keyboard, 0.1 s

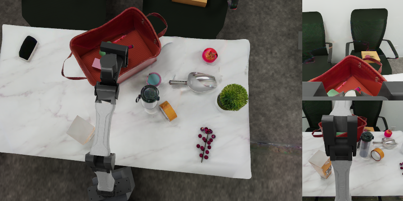R -120 1215 416, 18 37 91, 98 1 -19, 30. Camera 1534, 0 99 17, 100 0 0

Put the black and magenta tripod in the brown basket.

> d2 f10 w7 x11
